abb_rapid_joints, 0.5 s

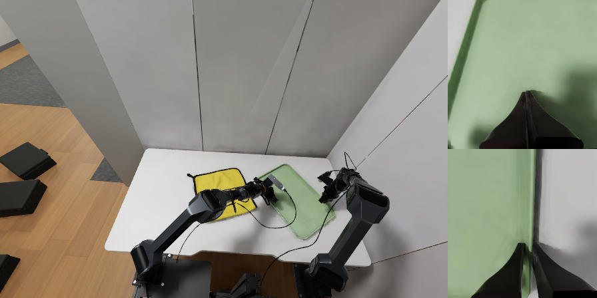R joints -27 124 -81 0 52 -61, 358 -477 15, -4 2 -100, 58 -81 -4, 11. L joints -52 151 -111 1 8 -1, 402 -201 14, 45 -58 -68, -78 -62 1, 0. Camera -113 55 908, 66 1 -75, 6 -100 3
T_ROB_R: MoveAbsJ [-27.3,124.3,-81.5,-0.2,52.2,-61.4], vmax, fine, tool0;
T_ROB_R: g_MoveTo 10.6;
T_ROB_L: MoveAbsJ [-51.8,151.1,-111.2,0.7,8.0,-0.7], vmax, fine, tool0;
T_ROB_L: g_MoveTo 0.0;

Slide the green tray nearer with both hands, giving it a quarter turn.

T_ROB_R: MoveAbsJ [-29.2,128.0,-90.3,-0.8,56.9,-77.8], vmax, fine, tool0;
T_ROB_R: g_MoveTo 0.0;
T_ROB_L: MoveAbsJ [-57.1,147.3,-103.7,-2.7,5.6,2.5], vmax, fine, tool0;
